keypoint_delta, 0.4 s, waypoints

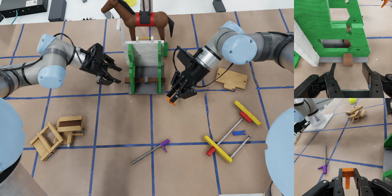R 60 673 300, -64 60 -48, -35 34 88, 25. L -163 720 430, 71 70 -1, -1 -1 -100, 56. Camera 791, -5 91 40, 100 5 0

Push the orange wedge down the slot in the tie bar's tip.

R554495532458489544478469501 L500500500500500496500500505
